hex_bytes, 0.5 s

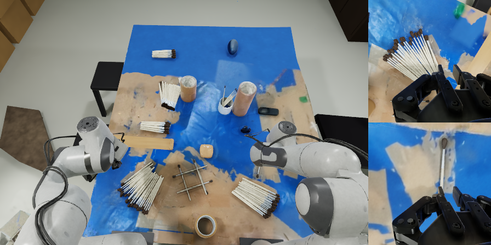R 406 1085 392, 2 100 -1, -94 2 34, 24. L -302 932 326, 1 100 0, -31 0 95, 25. Camera 1140, 0 87 49, 100 0 0

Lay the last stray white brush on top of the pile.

7E27D281B8027FA82DB8A800800800800800800B8A
